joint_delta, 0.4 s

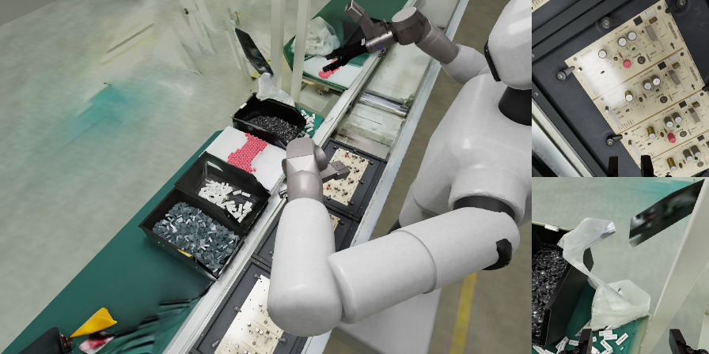R joints -7 58 22 -122 67 62 -3, 468 -334 236, 77 24 -59, 28 -96 -3, 70. L joints -104 51 121 -119 -15 32 -63, 313 171 69, -4 -4 -100, -87 49 2, 20. Camera 180 570 829, 30 -51 -81, -86 -51 0

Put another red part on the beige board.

R500500500500500500500501 L465363498626463379467501
